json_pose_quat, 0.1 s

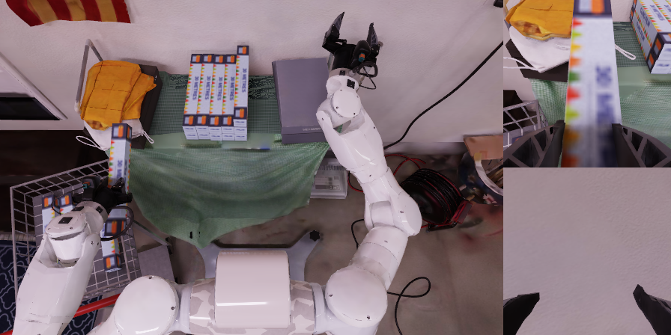R 690 -270 379, 95 -25 16, -20 -94 -29, 88. L 324 386 172, 77 0 -63, 0 -100 0, 37. Camera 18 1 1024, 38 0 -93, 0 -100 0
{"right": {"position": [0.690, -0.270, 0.379], "rotation": [0.017, -0.623, 0.179, -0.761], "gripper": 0.088}, "left": {"position": [0.324, 0.386, 0.172], "rotation": [0.000, 0.904, 0.002, 0.427], "gripper": 0.037}}

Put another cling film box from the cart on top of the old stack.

{"left": {"position": [0.353, 0.359, 0.179], "rotation": [0.002, 0.904, -0.008, 0.427], "gripper": 0.000}}
